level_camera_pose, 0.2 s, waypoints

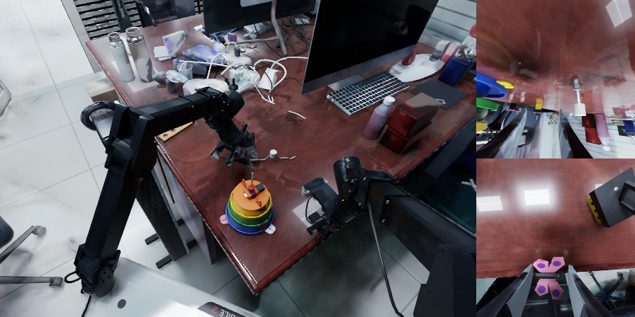R 236 627 312, -8 98 16, 87 -1 49, 45. L 46 598 514, 56 80 -21, 32 2 95, 43. Camera 654, 0 75 66, 100 0 0
R559657328492598516587499549045 L512649379556580479532502595043

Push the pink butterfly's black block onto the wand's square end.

R559657328492598516587499550001 L512649379556580479532502595044
